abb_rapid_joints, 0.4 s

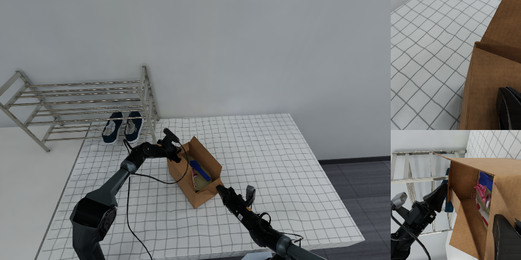R joints 32 65 -14 5 -33 86, 269 -129 188, 83 51 -22, -17 -14 -97, 3. L joints -22 107 -89 -39 36 51, 457 43 202, 49 -56 -66, -76 -65 -1, 0. Camera -73 -9 926, 67 -3 -74, -4 -100 1
T_ROB_R: MoveAbsJ [32.3,64.5,-14.2,4.5,-32.5,86.0], vmax, fine, tool0;
T_ROB_R: g_MoveTo 2.7;
T_ROB_L: MoveAbsJ [-21.8,107.5,-88.6,-39.2,36.4,51.5], vmax, fine, tool0;
T_ROB_L: g_MoveTo 0.0;

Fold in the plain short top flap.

T_ROB_R: g_MoveTo 0.0;
T_ROB_L: MoveAbsJ [-22.1,107.4,-88.1,-38.9,37.3,51.6], vmax, fine, tool0;
